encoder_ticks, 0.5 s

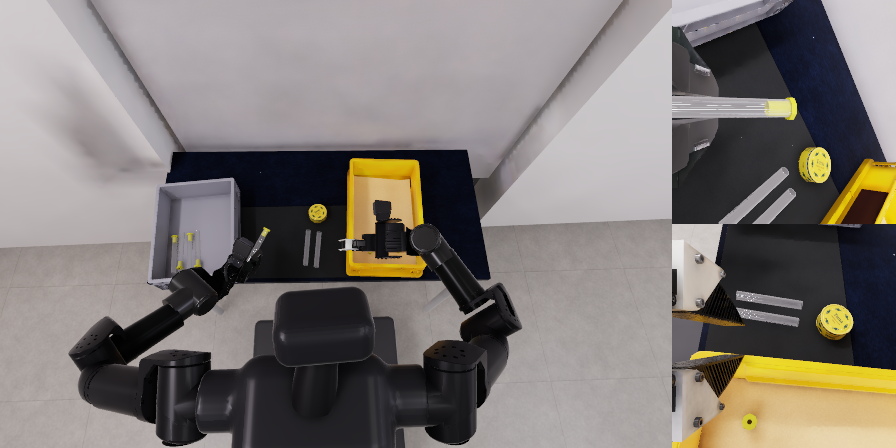R joints -28 -38 37 -93 -110 55 -48, 460 -90 155, 26 38 -89, 8 -93 -37, 35. L joints -17 61 -56 -108 52 21 22, 455 238 143, 70 -22 -67, -45 -88 -18, 19. Camera 21 -29 1385, 39 -1 -92, -1 -100 1
1732,1621,2473,993,792,2673,1503,35,1855,2740,1413,815,2640,2291,2297,19

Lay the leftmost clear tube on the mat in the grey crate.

1797,1620,2483,915,902,2615,1337,36,1802,2677,1523,858,2864,2519,2556,6
